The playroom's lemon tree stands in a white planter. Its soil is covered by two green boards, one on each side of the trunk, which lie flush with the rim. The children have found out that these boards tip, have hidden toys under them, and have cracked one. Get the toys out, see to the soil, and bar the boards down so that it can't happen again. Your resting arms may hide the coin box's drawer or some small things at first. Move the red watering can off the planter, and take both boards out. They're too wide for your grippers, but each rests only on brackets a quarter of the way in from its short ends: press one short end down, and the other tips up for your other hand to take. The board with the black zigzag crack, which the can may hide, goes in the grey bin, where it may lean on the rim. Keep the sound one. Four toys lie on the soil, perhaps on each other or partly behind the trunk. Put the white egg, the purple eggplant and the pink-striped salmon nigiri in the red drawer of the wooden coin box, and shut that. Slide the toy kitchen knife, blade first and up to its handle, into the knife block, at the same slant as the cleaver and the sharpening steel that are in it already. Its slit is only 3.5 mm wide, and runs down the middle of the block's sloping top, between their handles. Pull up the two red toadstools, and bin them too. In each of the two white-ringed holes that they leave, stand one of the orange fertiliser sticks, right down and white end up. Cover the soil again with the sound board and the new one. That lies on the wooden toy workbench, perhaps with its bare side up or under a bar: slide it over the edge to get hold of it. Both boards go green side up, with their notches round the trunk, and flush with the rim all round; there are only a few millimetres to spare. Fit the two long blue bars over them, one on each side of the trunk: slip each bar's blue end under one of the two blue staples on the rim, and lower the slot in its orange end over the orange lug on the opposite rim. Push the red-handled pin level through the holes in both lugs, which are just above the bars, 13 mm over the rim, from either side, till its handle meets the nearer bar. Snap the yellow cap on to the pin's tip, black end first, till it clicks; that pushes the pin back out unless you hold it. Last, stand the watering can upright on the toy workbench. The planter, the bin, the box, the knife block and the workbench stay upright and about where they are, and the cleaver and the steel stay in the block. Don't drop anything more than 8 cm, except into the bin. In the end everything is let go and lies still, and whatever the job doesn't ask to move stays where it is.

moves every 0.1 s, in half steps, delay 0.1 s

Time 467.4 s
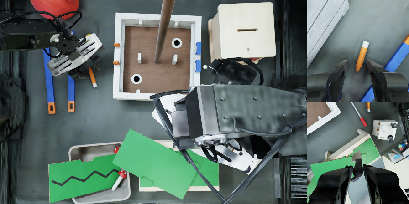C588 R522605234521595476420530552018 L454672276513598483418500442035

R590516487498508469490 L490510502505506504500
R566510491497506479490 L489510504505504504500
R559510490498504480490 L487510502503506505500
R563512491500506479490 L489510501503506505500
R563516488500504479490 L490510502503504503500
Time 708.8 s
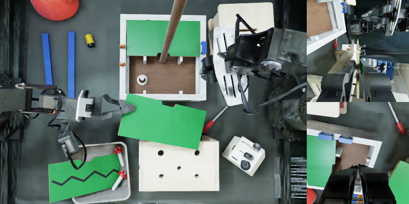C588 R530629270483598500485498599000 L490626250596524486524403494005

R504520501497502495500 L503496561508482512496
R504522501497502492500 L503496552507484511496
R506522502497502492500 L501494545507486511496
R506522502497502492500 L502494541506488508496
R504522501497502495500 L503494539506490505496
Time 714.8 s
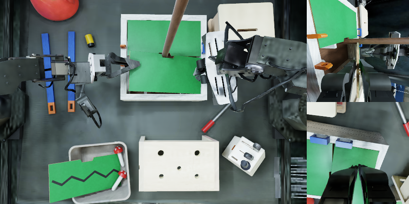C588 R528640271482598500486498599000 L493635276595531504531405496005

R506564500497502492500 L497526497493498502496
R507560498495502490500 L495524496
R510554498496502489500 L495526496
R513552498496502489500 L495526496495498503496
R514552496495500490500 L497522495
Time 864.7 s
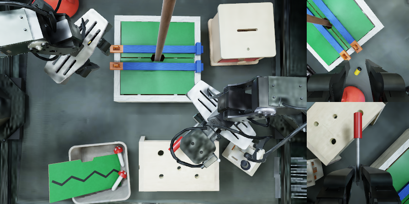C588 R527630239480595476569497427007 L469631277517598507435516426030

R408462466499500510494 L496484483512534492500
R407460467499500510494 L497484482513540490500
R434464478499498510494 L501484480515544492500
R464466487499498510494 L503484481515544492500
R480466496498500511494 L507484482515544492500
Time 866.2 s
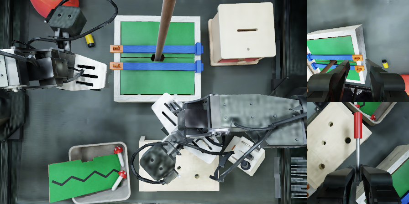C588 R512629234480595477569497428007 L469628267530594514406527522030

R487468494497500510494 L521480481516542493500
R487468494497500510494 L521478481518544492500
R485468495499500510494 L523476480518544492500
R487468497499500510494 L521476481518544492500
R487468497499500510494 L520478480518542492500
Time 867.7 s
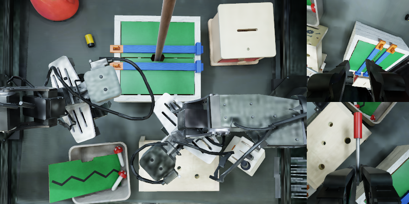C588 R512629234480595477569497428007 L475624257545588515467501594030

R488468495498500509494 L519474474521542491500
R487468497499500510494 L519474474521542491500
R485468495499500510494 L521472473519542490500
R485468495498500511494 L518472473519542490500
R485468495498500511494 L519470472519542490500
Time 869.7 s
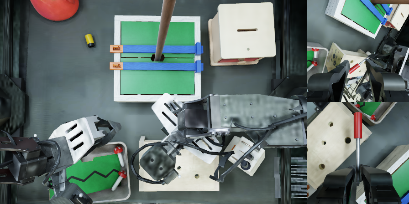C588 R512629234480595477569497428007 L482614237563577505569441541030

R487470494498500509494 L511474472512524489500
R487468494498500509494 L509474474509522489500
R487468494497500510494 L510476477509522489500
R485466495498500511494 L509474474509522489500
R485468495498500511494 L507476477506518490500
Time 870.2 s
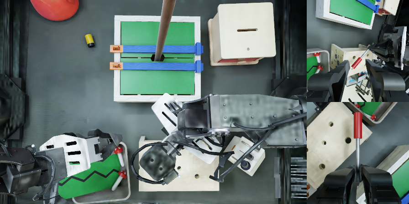C588 R512629233480595477569497428007 L482612233566575503573435518030

R485468495498500511494 L507476477505516491500
R485468495498500511494 L507476477505516491500
R485468495499500510494 L508476475508518491500
R488468495498500509494 L508476478505514491500
R487468497498500509494 L507476482499508492500
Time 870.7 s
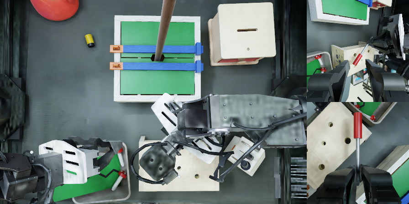C588 R512629234480595477569497428007 L482611231567574502574433504030

R487468494497500510494 L508478488497504492500
R485468495498500511494 L508478488497504492500
R485468495498500511494 L508480488495502493500
R485468495498500511494 L508480488494502492500
R485468495499500510494 L508482488495502493500
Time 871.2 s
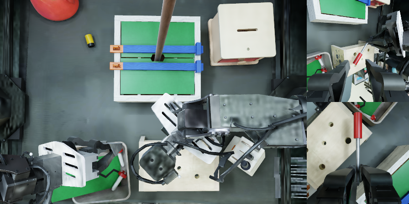C588 R512629233480595477569497428007 L482611230568574501574432501030

R485468495499500510494 L508480488495502493500
R485466495498500511494 L508480488495502493500
R487468494497500510494 L508480488495502493500
R487468494497500510494 L506480490495502493500
R485468495498500511494 L508480488495502493500
R485468495499500510494 L506480490495502493500
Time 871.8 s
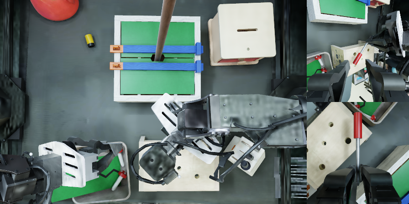C588 R512629233480595477569497428007 L482611230568574501574432501030

R487468497499500510494 L508480488494502492500
R487468497499500510494 L508480488494502492500
R485468495498500511494 L508480488495502493500
R487468494497500510494 L506482490495502493500
R487468494497500510494 L506482490495502493500
R488468495498500509494 L506482490495502493500
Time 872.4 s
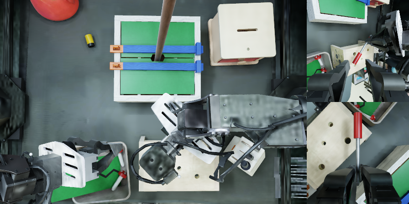C588 R512629233480595477569497428007 L482610230568573501573432501030

R487468497499500510494 L506482490495502493500
R487468497499500510494 L506482490495502493500
R485468495498500511494 L506482490495502493500
R485468495498500511494 L506482490495502493500
R485468495498500511494 L506482490495502493500
R485468495498500511494 L506482490495500493500
R487468494497500510494 L506482490495500493500
R487468494498500509494 L506482490495500493500
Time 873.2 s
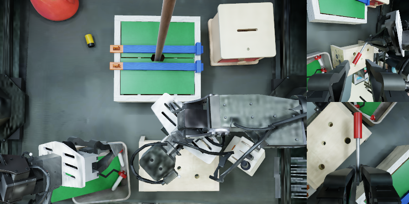C588 R512629234480595477569497428007 L482610230568573501573432501030

R488468495498500509494 L506482487492502493500
R487468497498500511494 L506482487494502495500
R485468495498500511494 L508482488495502493500
R485468495498500511494 L506482490495502493500
R487470497499500510494 L508482488495502493500
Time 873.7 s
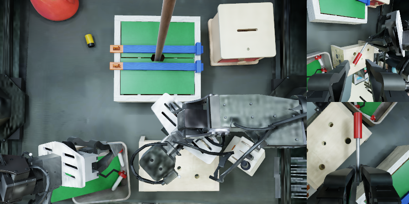C588 R512629233480595477569497428007 L482610230568573501573432501030

R487466497499500510494 L506482490495502493500
R482452500501492517494 L517486480494502495500
R476436503505484522494 L529490472494502498500
R469436508508474531494 L534490466494500500500
R468444512511470536494 L536484465
R463450516512468539494 L530484468494502498500
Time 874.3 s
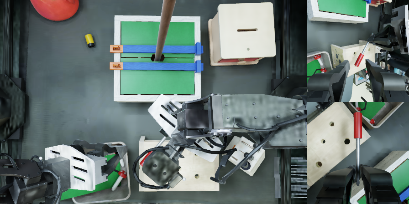C588 R510627234476594478577505437007 L485612228566575502575434501030

R467456517513470537494 L528486471494502498500
R470462519513470534494 L525486477494502498500
R470462519511470536494 L522486477493502496500
R473464519511470536494 L521484479494502495500
R472462521511472536494 L521484481494500495500
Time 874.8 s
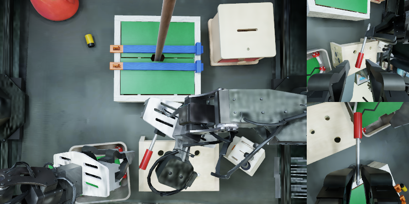C588 R505625238462590479588528462007 L488614226563578501578437501030

R474462518510476532494 L521482481494500495500
R476462516508478531494 L518482482494500495500
R478460513506482526494 L518482482494502495500
R481462513506486524494 L520482480494502495500
R484464510503488521494 L517480483494502492500
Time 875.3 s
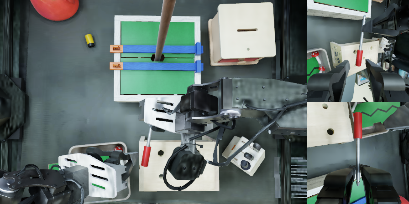C588 R501625241453585477588544483007 L490616225561579502579439501030

R485464511503490521494 L514476483494500492500
R487462510502494520494 L513476485494500492500
R488462511501494517494 L513476485494500492500
R488462508500496516494 L513476485494502492500
R489462507501496514494 L512476486494502492500
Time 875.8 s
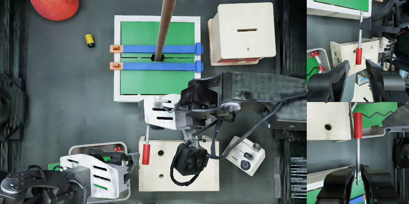C588 R499625242449582475586551493007 L490616224561579502579439501030

R491464508501498514494 L513476485494502492500
R492466506500498513494 L513476485494502492500
R492464506500498513494 L512474486494500492500
R492464506500500513494 L512474486494500492500
R492464506501500511494 L512474486494500492500
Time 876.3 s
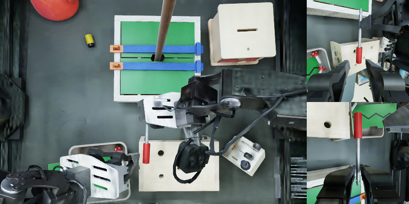C588 R499625242448581474585553497007 L490616224561579501579439501030

R490464505500500513494 L513476485494502492500
R490464505500500513494 L513476488494500492500
R492464506500500513494 L509482489495500493500
R492464506499500510494 L508484488495502493500
R493464508499502510494 L509484489495502493500
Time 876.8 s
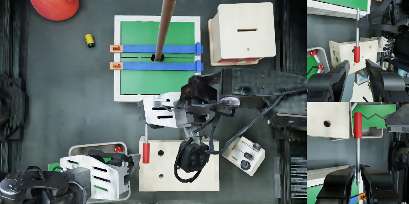C588 R498625243447581474584555499007 L491615224562579501579438502030

R493466505499502510494 L508484491497500495500
R493464505499502510494 L506484490
R493464505499502510494 L506486490495502496500
R493464505499502510494 L508486491495502496500
R493464505499502510494 L508486491497502495500
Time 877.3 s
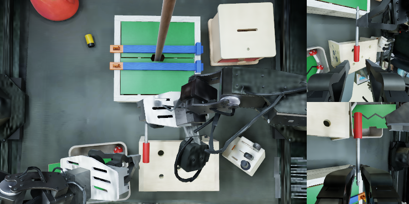C588 R498625243447581474584555499007 L491615224562579501579438502030

R493464505499502510494 L509484492497500495500
R493464505499502510494 L509484492497500495500
R493464505499502510494 L508486494497500495500
R493464505499502510494 L508484494497500495500
R493464505499502510494 L508486491497500495500
R493464505499502510494 L508486491497500495500
R493464505499502510494 L518498492497500495507
R493464505499502510494 L528510492497502495507
R493464505499502510494 L532514493497500495505
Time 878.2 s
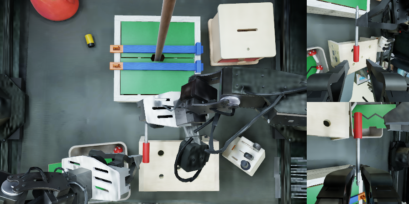C588 R498624243446580474583555499007 L492616223562578501578438501034

R495470503499502507494 L532514496
R496478502 L528510501
R494484500 L528504501497498495500
R494486500 L526500501497498495500
R494486500 L523498501497498495500
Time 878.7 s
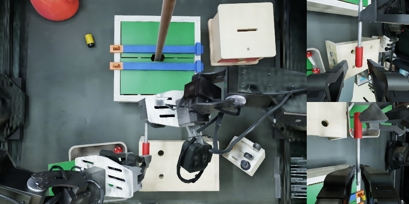C588 R498622243445579474582557498007 L496621222562579501579438501037

R494486500 L521496500495498493500
R494486500 L521492500495498493500
R494486500 L520494498497498495500
R496490502 L518494500497498495500
R499494502 L518492500495498493500
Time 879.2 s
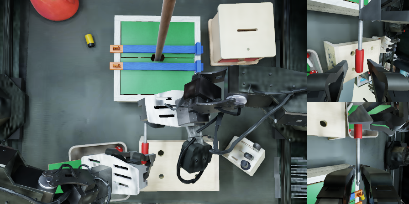C588 R498621243444579474582558498007 L498624222562579501579438501037

L520492498495498493500
L516488500497498495500
L513486500497498495500
L511484499495498496500
L511484499497500495500
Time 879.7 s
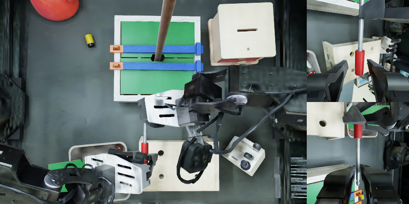C588 R497621243444579474582558498007 L499625222562579501579438501037

L510484501497500495500
L510486501497500495500
L511486502497498495500
L510484501497498495500
L510484501497498495500
L510486501497498495500
L510486501495498496500
L508486499495500496500
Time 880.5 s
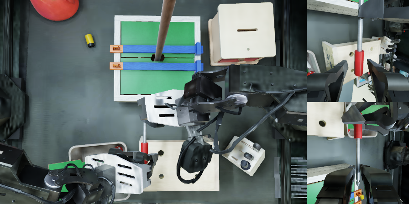C588 R497621243444578474581558498007 L499625222562578501578438501037

L510486501497500495500
L511484499497500495500
L510484498497500495500
L510484501497498495500
R501506498 L510484501497498495500
R501514498 L508484499497498495500
R503518497 L508484499497500495500
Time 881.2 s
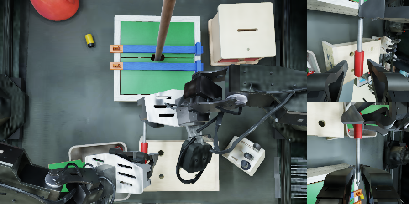C588 R497620243443578474581559498007 L499625222562579501579438501037

R505526497 L508486499497500495500
R507530495 L508486499497500495500
R507530495 L508486499
R510530495 L507486501
R508526494 L507486501
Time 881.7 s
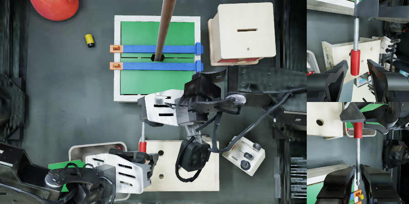C588 R497622244442577475580560497007 L499625222562578501578438501037

R507520495 L507486501
R508520494 L507486501
R507520495 L507486501
R508520494 L507486501
R507518495 L504488501
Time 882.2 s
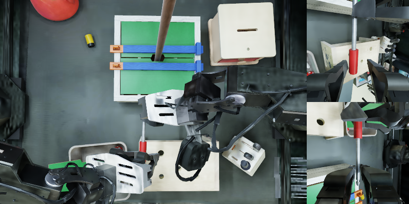C588 R497623244441577475580560496007 L500625222563578500578437501037

R507518495 L503488500
R508518494 L504488498
R508518494 L504490498
R508518494 L504490498
R508520494 L504490498
R508518494 L504490498
R505514494 L501490498
R504510495 L501490498
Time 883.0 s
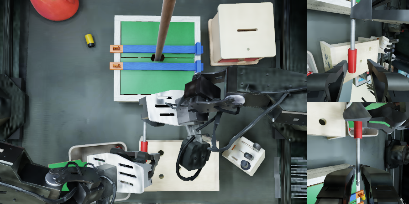C588 R497624244442578475581559497007 L500624222563578500578437502037

R503510497 L501492498
R501508496 L503492500
R501508496 L503490500
R501508496 L502492501
R501508496 L502492501
R501508496 L502492501
R501508498 L502492501
R503508497 L502494501
R501508498 L502492501
R501506498 L502494501
R501506498 L502494501
R501506498 L502494501
R501506498 L502494501
R501506498
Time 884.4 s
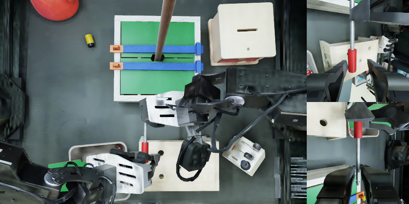C588 R498624243443578474581559497007 L500624222563577500577437502037

R501506498
R501506498
R501506498
R501506498
R503506500 L497502500500500500463
L492506501500500500463
L489508501500500500477
R499496502 L487510502502500501484
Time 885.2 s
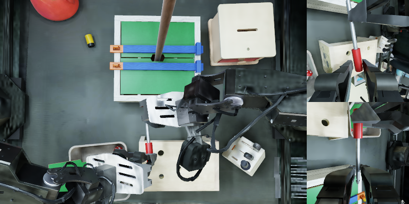C588 R498625243443578474581558498007 L500623222564577499577436503017

L489512501500500503484
L490512502500500503484
L489512501
L490512499
L490512499
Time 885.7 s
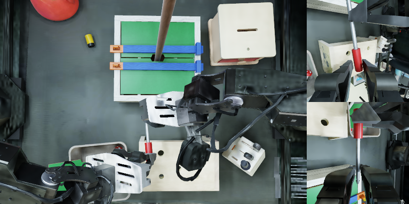C588 R498625243443578474581558498007 L500623222565576499576435503017

L490512502
L490512502
L490512499
L490512499
L490512502
L490512499
L490512502
L490512502
L490512499
L490512499
L490512499
L489512501
L490512502
L490512499
R497498500499500502524 L490512499
R497496500500500500524 L489512501
R512478508500500500518 L490514499
R525460516 L490518499
R544446522503504500500 L490520499503500505490
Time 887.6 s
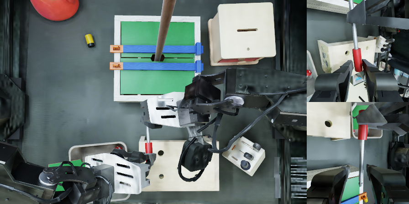C588 R500624242445579473583556499030 L500622223565576499576435503016

R555444528508506497500 L492520501503500505490
R568470522515510486500 L473528513501500517490
R578496517521510476500 L454536526499502526490
R557504510516508482500 L459534526499500523490
R560514504517506477500 L451538532499500528490
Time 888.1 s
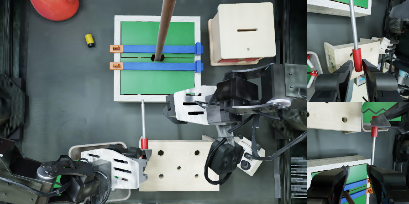C588 R513617247452586483587549499030 L497623226561579499579439502016

R570520505521510473500 L438546536500502534490
R556518503515506479500 L447540528499500528490
R560518501518506479500 L448538530499498528490
R570524507523510473500 L441542531498500533490
R556518503518506479500 L449540525499500528490
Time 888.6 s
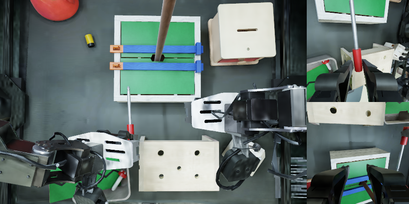C588 R525619248467594497594533499030 L488627233546589499589454502016

R558520503517504477500 L454538523499500526490
R569522509521508473500 L453538521499502526490
R554518504517506480500 L460534516500502521490
R550516500517504480500 L464536517499500520490
R550516506517506480500 L466540515499502520490
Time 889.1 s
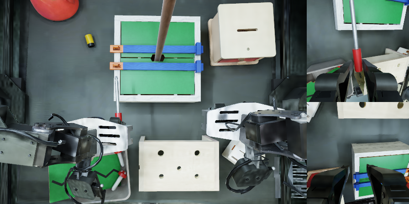C588 R538622248483598511599517498030 L482630239535594499594465502016

R540516505511504484500 L470536511498500517490
R520510501507502492500 L472540511500500516490
R507508504 L477546509500502516490
R504506501 L478548510500502516490
R504508501 L482550508498500514490
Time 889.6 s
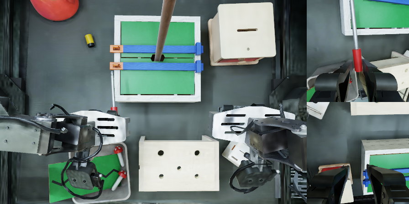C588 R543623248491598517599510497030 L479633242529596499596471501016

R502506501 L485548503500500513490
R503506503 L487546500498502511490
R503506503 L487544500499502510490
R502506501 L487542500499502510490
R502506501 L487540500499500510490
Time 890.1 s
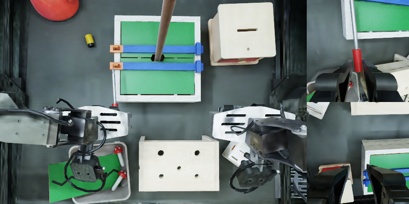C588 R543623248491598517599510497030 L479637244528596498596472502016

R503506503 L486540498499500510490
R503506503 L487540500499502510490
R503506503 L487540500499502510490
R503506503 L484536500499500510490
R502506501 L483534496499500510490
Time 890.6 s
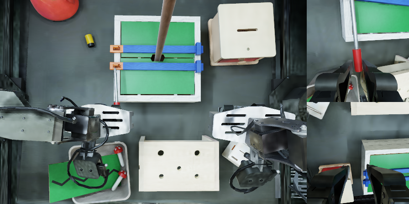C588 R543623248491598517599510497030 L480639245528596499596472501016

R503506503 L483530496499500510490
R502506501 L484530494499502510490
R502504501 L484530494499502510490
R502504501 L484530494499502510490
R502504501 L484530494499500510490
R502504501 L484530494499500510490
R502504501 L483530496500502513490
R502506501 L483530496500502513490
R500504500 L484526494499500510490
